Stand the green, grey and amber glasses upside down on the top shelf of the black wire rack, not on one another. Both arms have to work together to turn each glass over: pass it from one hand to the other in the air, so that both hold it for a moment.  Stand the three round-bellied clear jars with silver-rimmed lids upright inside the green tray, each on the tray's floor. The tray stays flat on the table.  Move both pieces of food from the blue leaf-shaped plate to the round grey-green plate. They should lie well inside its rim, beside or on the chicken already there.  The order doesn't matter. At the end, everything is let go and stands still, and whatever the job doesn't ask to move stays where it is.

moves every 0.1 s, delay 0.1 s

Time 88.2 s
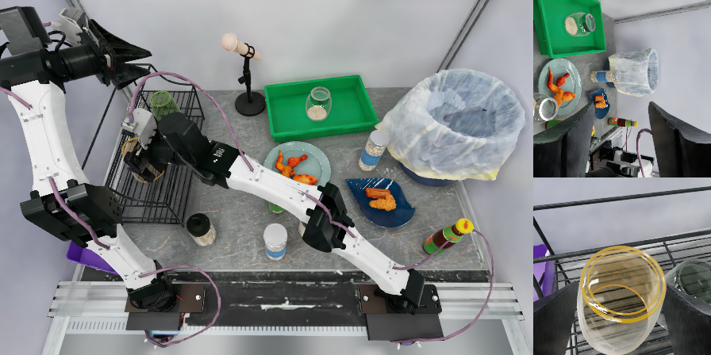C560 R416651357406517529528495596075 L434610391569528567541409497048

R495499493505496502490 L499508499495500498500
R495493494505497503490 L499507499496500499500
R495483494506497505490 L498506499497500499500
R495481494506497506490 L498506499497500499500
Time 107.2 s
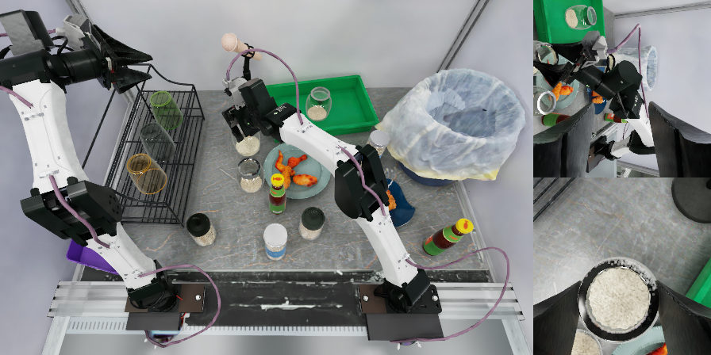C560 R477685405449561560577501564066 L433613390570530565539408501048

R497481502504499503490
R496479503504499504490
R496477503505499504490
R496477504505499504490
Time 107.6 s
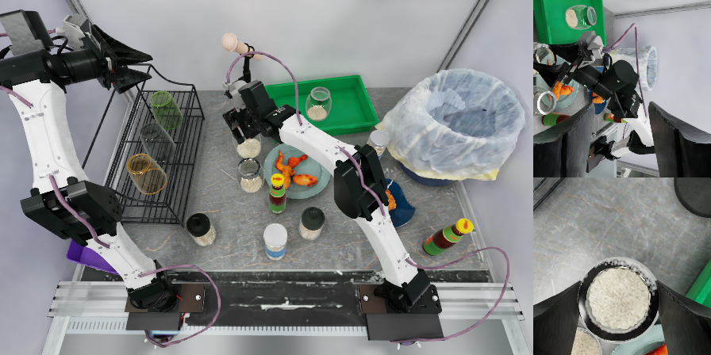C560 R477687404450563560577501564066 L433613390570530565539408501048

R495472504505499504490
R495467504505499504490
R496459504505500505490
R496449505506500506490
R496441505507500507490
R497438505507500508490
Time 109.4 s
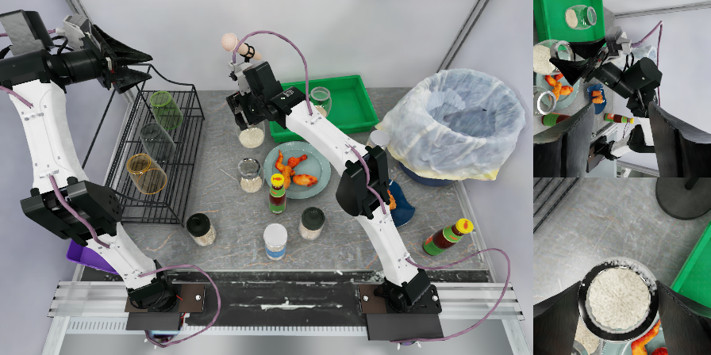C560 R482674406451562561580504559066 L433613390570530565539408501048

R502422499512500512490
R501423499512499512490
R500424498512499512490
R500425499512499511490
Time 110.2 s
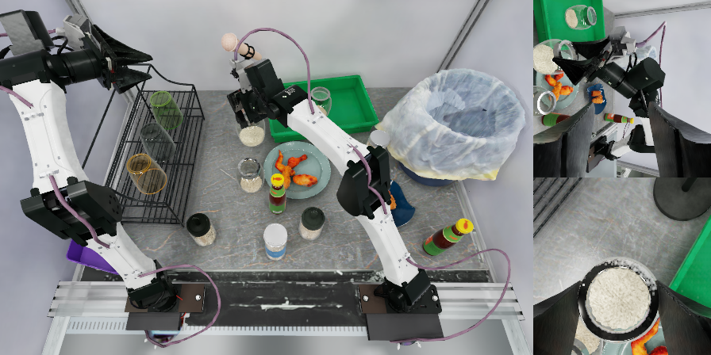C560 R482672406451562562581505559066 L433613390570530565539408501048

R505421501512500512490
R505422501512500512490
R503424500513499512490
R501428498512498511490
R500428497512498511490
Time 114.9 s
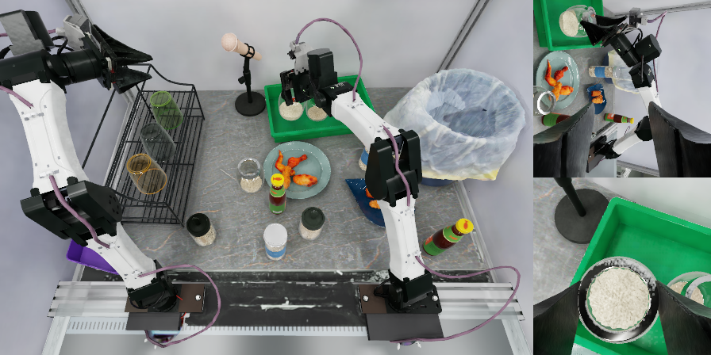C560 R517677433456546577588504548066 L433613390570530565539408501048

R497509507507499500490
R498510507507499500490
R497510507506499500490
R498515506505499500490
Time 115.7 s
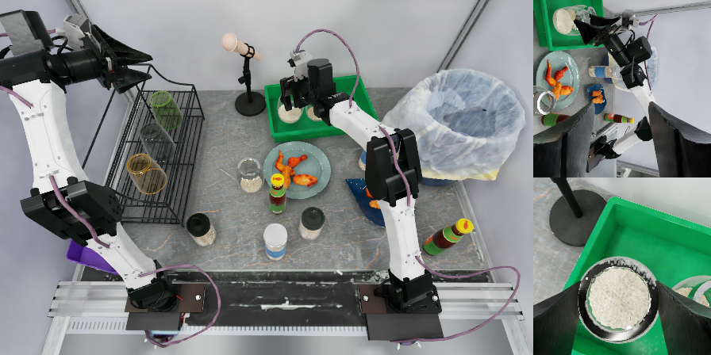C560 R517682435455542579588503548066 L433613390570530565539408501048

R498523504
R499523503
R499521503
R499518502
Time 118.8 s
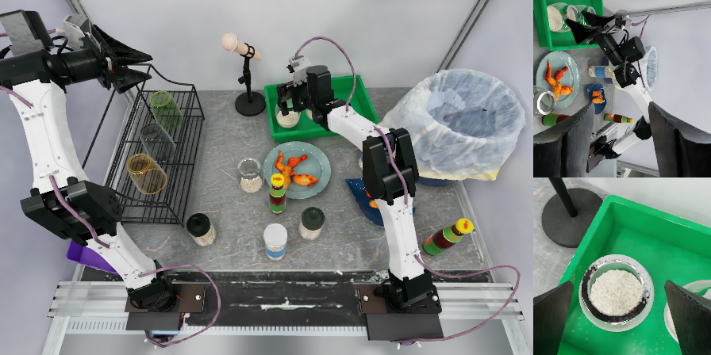C560 R517687436455540580587500549087 L433613390570530565539408501048

R501503499
R501503499
R501502499
R501503499
R501502499
R501503499
R501503499
R501495498
R502487498
R502472498498500499500
R502456498
R499442495500501500500
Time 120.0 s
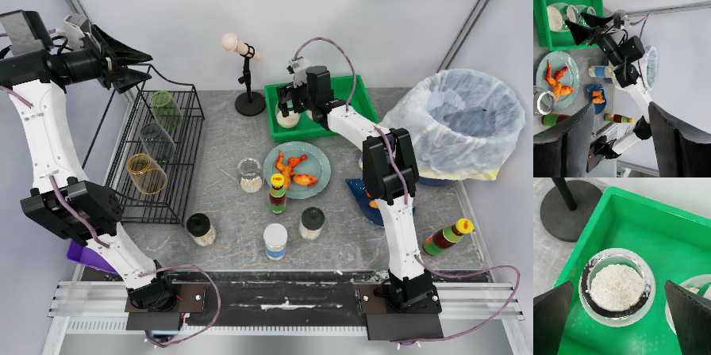C560 R517687435456543579587501549087 L433613390570530565539408501048

R498438490500502500500
R493450475499504500500
R487454463499507500500
R480455455500507501500
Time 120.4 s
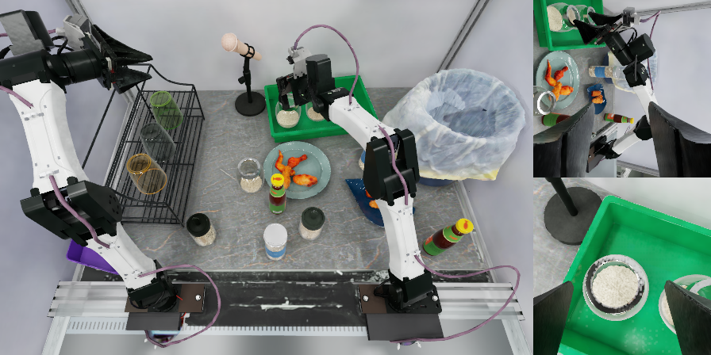C560 R517680434459546579589500546087 L433613390570530565539408501048

R476458451501508503500
R478464453501510503500
R484471456500512503500
R485473460500514503500
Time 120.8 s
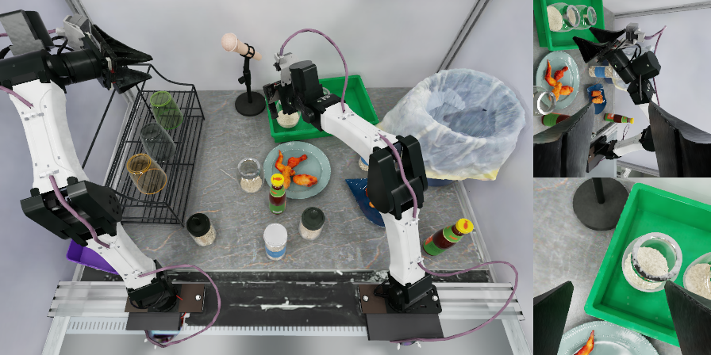C560 R508675420463549579590499543087 L433613390570530565539408501048

R484474459500515504500
R485475459500515503500
R485478457499515503500
R486479458499515503500
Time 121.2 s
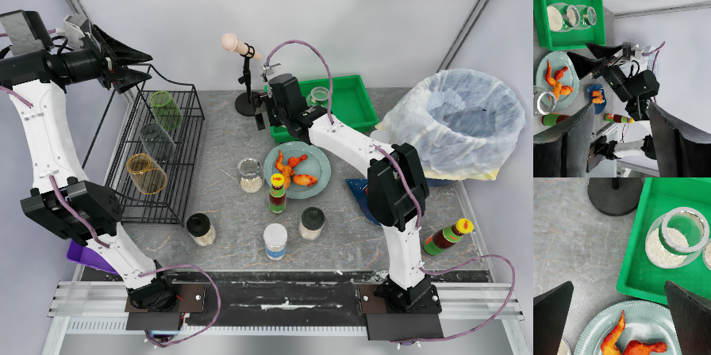C560 R500674408470550581594499535087 L433613390570530565539408501048

R488482458499515503500
R489484457499515503500
R490483456499515503500
R490482457499515503500
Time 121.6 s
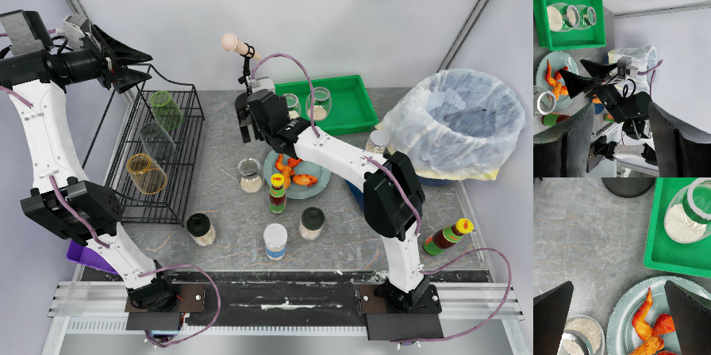C560 R492674396478552582596499526087 L433613390570530565539408501048

R491482457499515503500
R493480460499514503500
R494477466500513504500
R496474473501512505500
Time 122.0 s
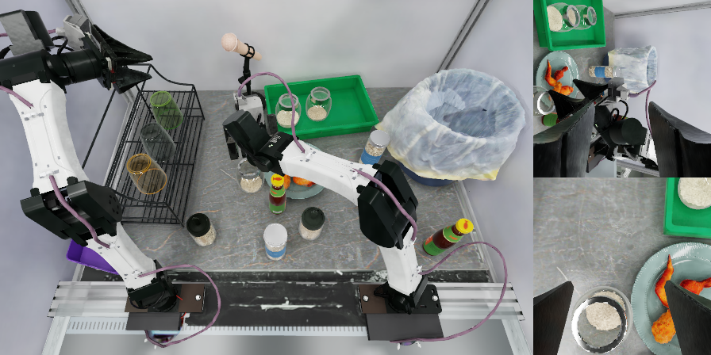C560 R486676383485556582598499518087 L433613390570530565539408501048

R501474484502510504500
R504483489502509503500
R505489493502507503500
R503492494502506503500
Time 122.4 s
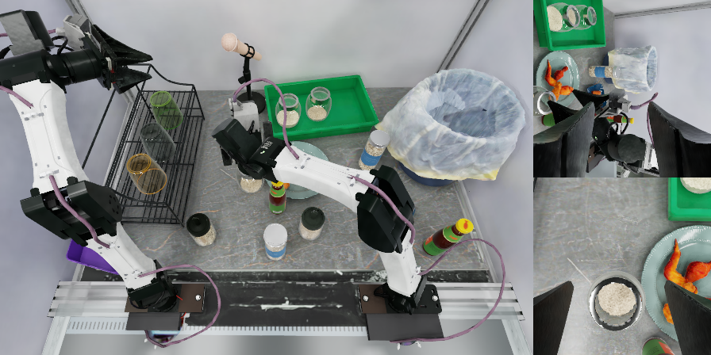C560 R484675377489556582599501513087 L433613390570530565539408501048

R502495493502505502500
R502498493502505501500
R502501493502504501500
R502501494502504501500
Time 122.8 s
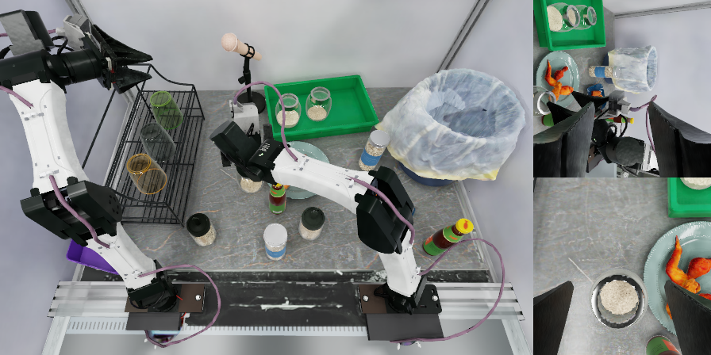C560 R483675376490555583599501511087 L433613390570530565539408501048

R501502495502504501500
R501498496502504502500
R500495497502504502500
R501496498502503502500
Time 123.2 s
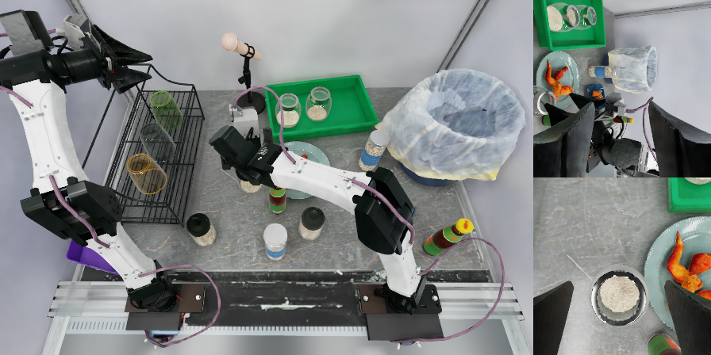C560 R483677375491555583600501510087 L433613390570530565539408501048

R502496498502503501500
R502496498502503501500
R502495498502503501500
R502495498502503501500
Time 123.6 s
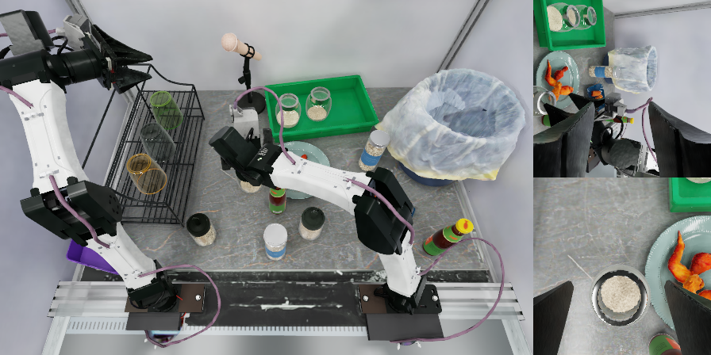C560 R483677375491555583600502510087 L433613390570530565539408501048

R502495498502503501500
R502495498502503501500
R502495498
R502495499
R502495500
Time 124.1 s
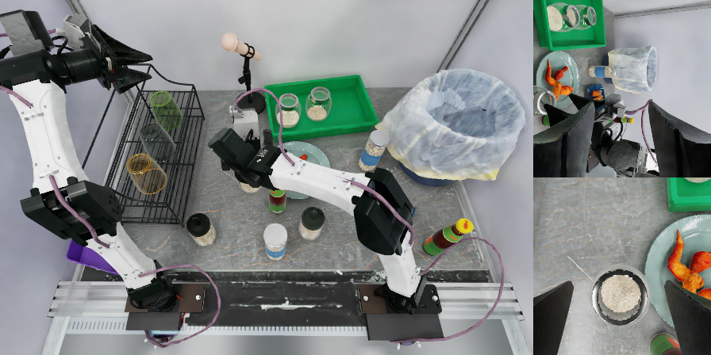C560 R483678375492554584600502508087 L433613390570530565539408501048

R502494500
R501494500
R501494500
R501494500
R501494500
R501494500
R501495500
R501495500
R501495500
R501495500
R501495500
R501495500
R501495500
R500495500
R500495500
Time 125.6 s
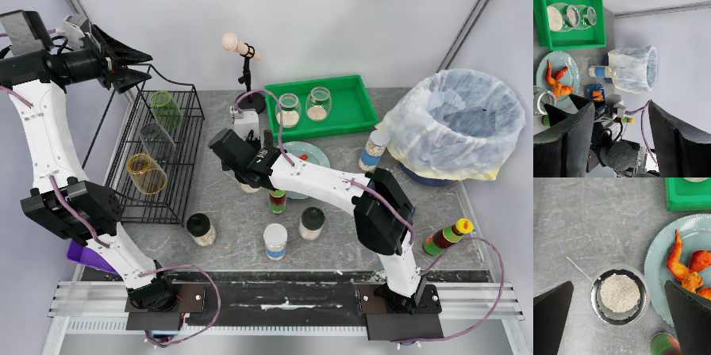C560 R483677375493554584600502507087 L433613390570530565539408501048

R500497500
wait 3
R499513499498500499500
R498524498497500497500
R497526498497500497500
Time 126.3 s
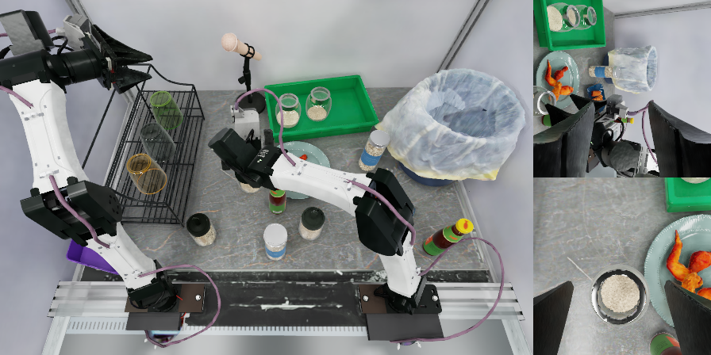C560 R484677374493554584600502507087 L433613390570530565539408501048

R497532498496500497500
R496536498496500497500
R496540498496500496500
R495542498496499496500
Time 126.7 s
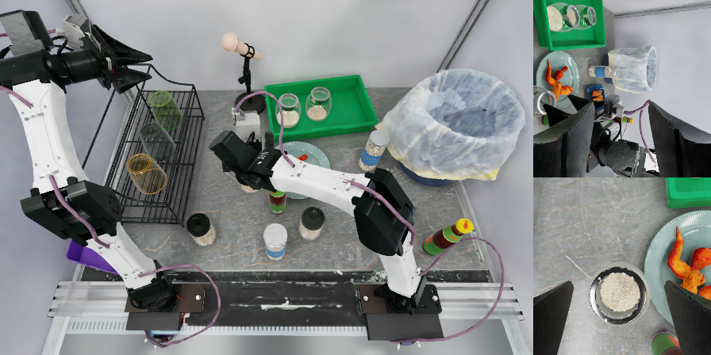C560 R484679374493554584600503506087 L433613390570530565539408501048

R495538498496499496500
R496535499497499496500
R496532499497499497500
R496532499497499497500
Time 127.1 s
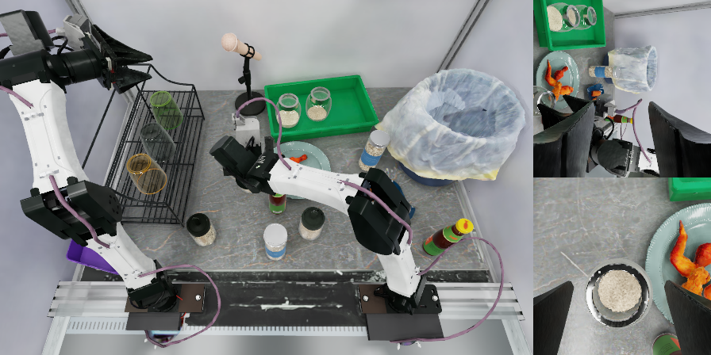C560 R484684374494555583600502506087 L433613390570530565539408501048

R496534499497499496500
R496534499497499496500
R497533498497499496500
R498530498497499496500
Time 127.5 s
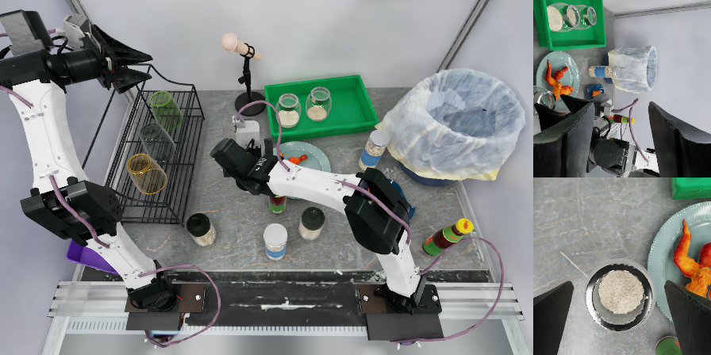C560 R483686374494555583600503506087 L433613390570530565539408501048

R498527498497499496500
R497525499497499496500
R497525499497499496500
R498525499497499496500
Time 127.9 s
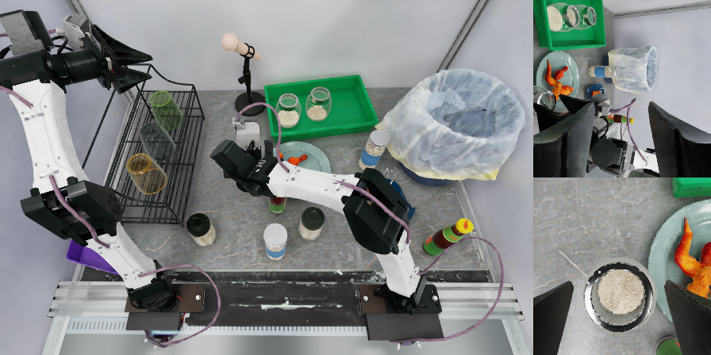C560 R483687374494555583600503506087 L433613390570530565539408501048

R498525499497499496500
R498524498497499496500
R498525498497499496500
R499525498497499495500
R498525498497499495500
R499525498497499495500
R499525498497499495500
R499525498497499495500
R499525498497499495500
R499525498497499495500
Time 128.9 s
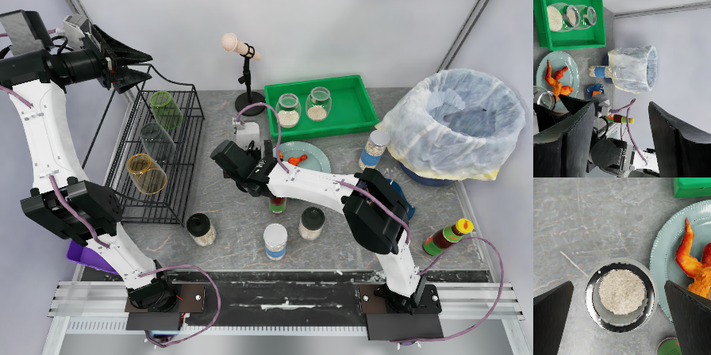C560 R483688374493555583600503506087 L433613390570530565539408501048

R499522498497499496500
R500514499498499497500
R500504500
hold
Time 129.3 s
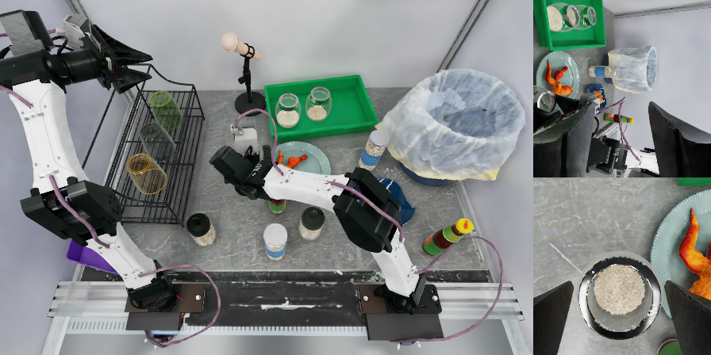C560 R483694373495557582600499506087 L433613390570530565539408501048

hold
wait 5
R500499500500500500460
R499499500500500501460
R499498500500500501460
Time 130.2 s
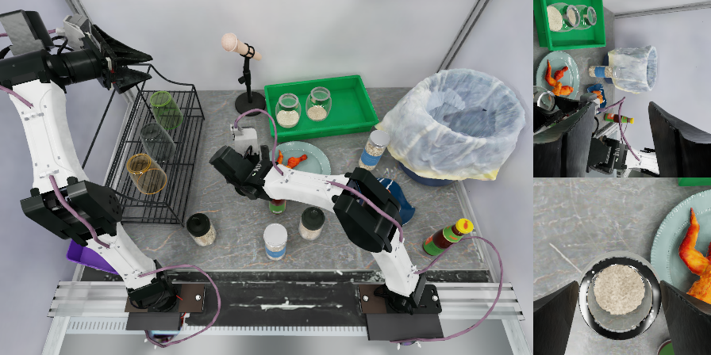C560 R483694374495557582600499506073 L433613390570530565539408501048

R500500499499500500460
R501500499499500500460
R501501499499500500460
R501492499
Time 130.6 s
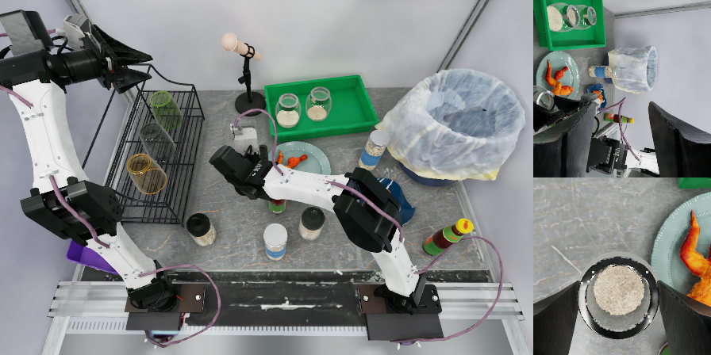C560 R483693374495556582600500506070 L433613390570530565539408501048

R501484499
R501471499
R501458499
R501448499500500501460
R498436501502500504460
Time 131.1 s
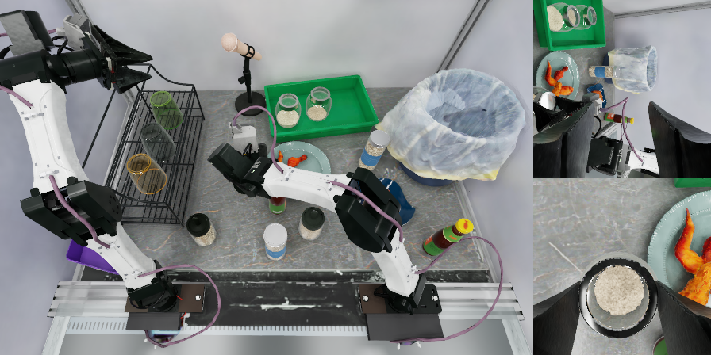C560 R483691373497559581600496507066 L433613390570530565539408501048

R501433511503501505460
R506433519503501505490
R515434528504501504490
R522439535504501503490
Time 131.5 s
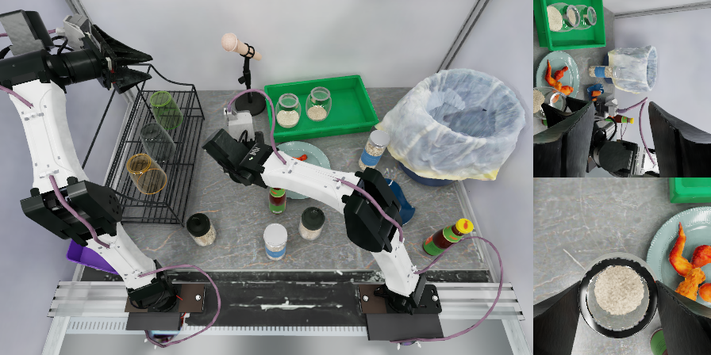C560 R482679375495558581600498508066 L433613390570530565539408501048

R532446537503501502490
R535448535503500502490
R535451530503499502490
R534450525504498503490
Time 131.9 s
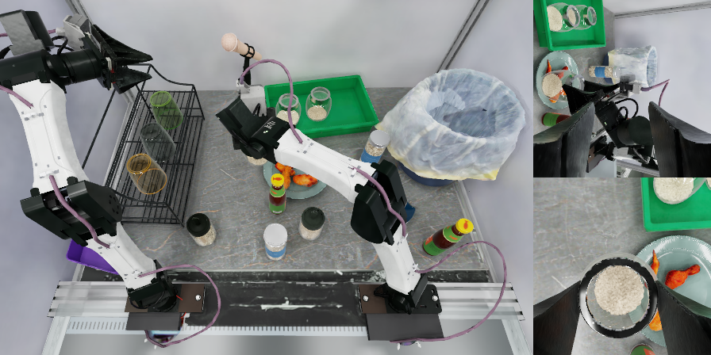C560 R491670387498558581600497505066 L433613390570530565539408501048

R527448518505498505490
R529444517507498506490
R532440516508498507490
R532439516509498508490
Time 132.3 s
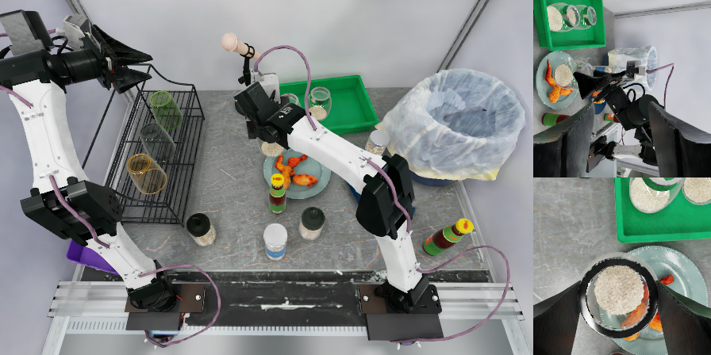C560 R501668393500561579600493505066 L433613390570530565539408501048

R538443518509498508490
R540451518509498507490
R539457518508498506490
R538460520509498506490
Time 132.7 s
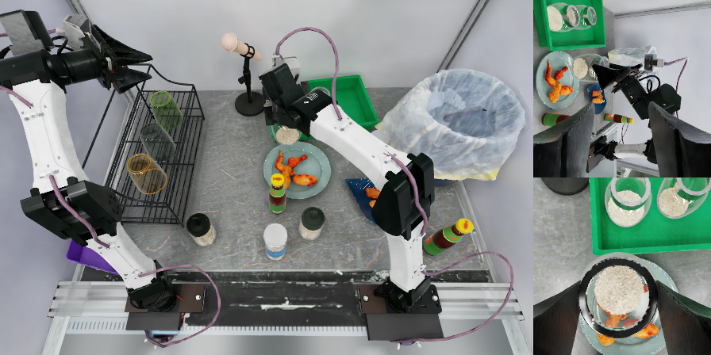C560 R514661398500560580600494505066 L433613390570530565539408501048

R537459521510497507490
R537458522511497507490
R526457517511497507490
R525456519512497507490
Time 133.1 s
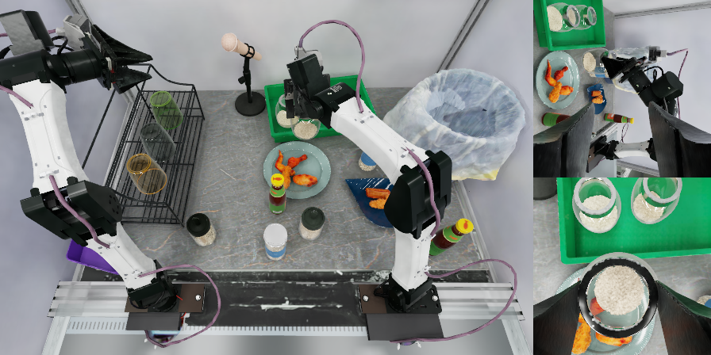C560 R527662403501561579600494504066 L433613390570530565539408501048

R525457520512496507490
R530459522512496507490
R523459518512496507490
R527459522513497506490
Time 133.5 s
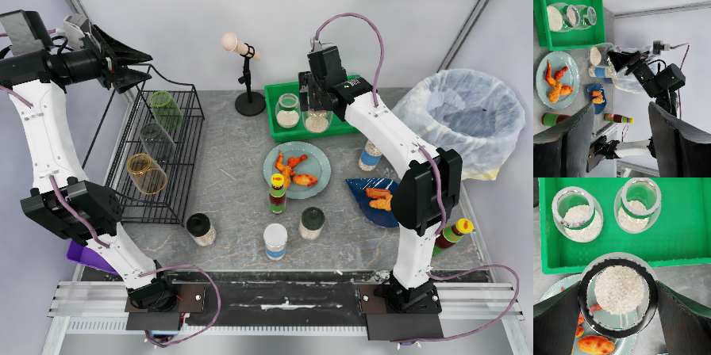C560 R537661409499561579600495505066 L433613390570530565539408501048

R526459524513497506490
R528459528513496506490
R519460523513496506490
R522462529513497505490
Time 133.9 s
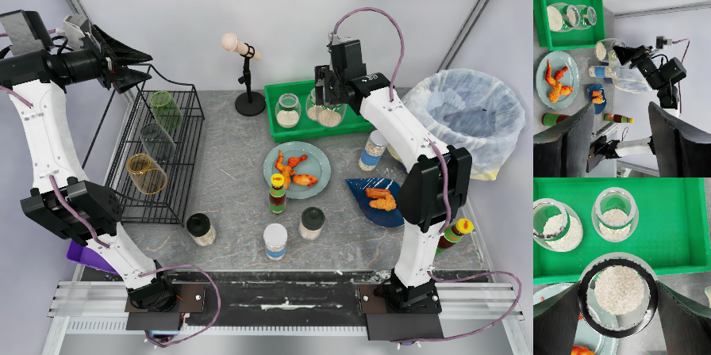C560 R547661413499560580600496504066 L433613390570530565539408501048

R520463535513497505490
R523465542514496505490
R514469535512496504490
R519475535511497503490
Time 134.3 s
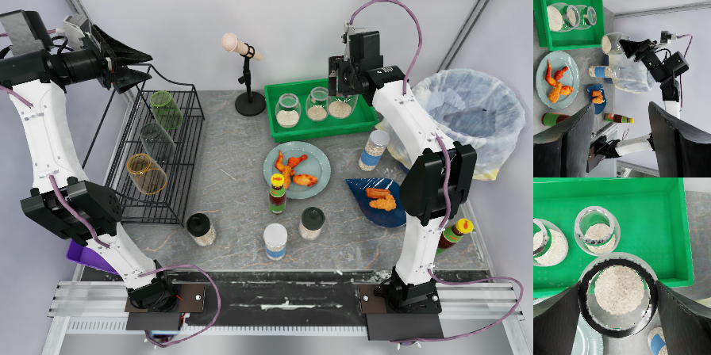C560 R556659420498558581600497504066 L433613390570530565539408501048

R519476537511497503490
R522475543512496503490
R514474534511496503490
R516481533510497503490
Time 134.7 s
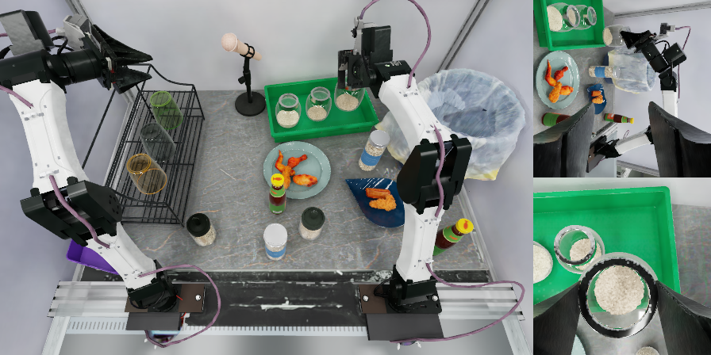C560 R563662429498557582600498505066 L433613390570530565539408501048

R515487532510497503490
R513488533510497503490
R506500526510496503490
R503506519511497503490
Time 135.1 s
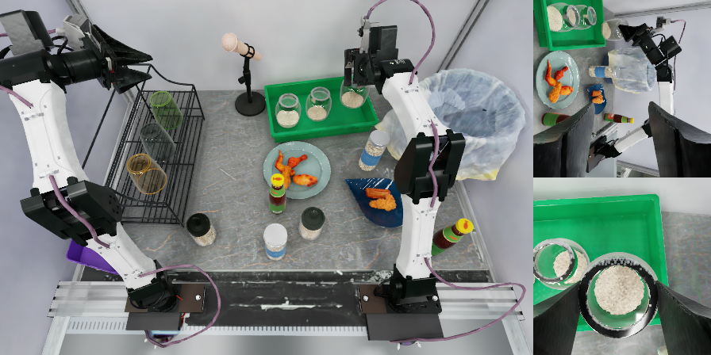C560 R569668436498557582600498504066 L433613390570530565539408501048

R499496514512497502490
R497497512513497502490
R496490515515497503490
R497480517517498503490
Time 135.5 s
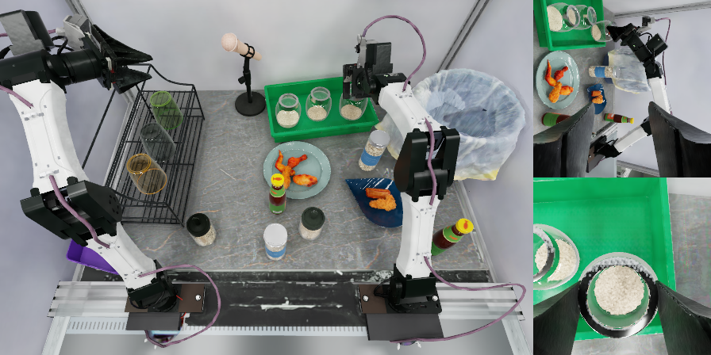C560 R570682436498561579600498505066 L433613390570530565539408501048

R497482515516498503490
R497479517516498503490
R497481517516498503490
R497476515515498503490
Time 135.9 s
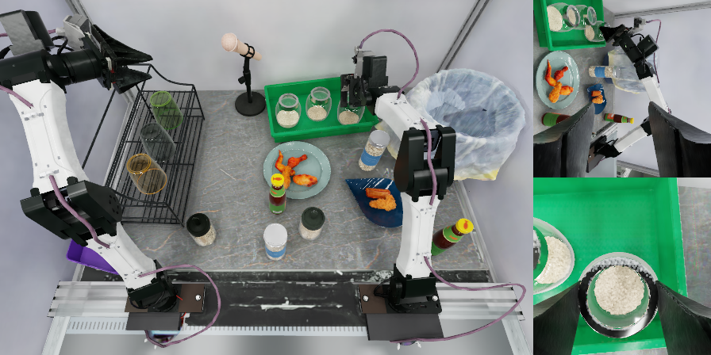C560 R570690436497560580600498505066 L433613390570530565539408501048

R497476516514498503490
R497477515514498503490
R497480514512498503490
R497483513511498503490
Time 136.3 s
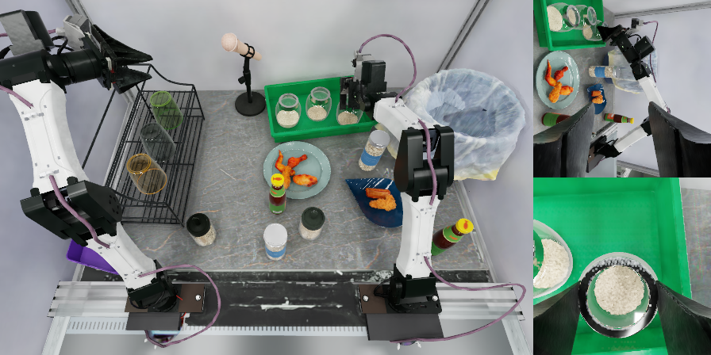C560 R570692437497556583600498505066 L433613390570530565539408501048

R498486510509498502490
R498489509508498502490
R498492508507498502490
R498496507506498502490
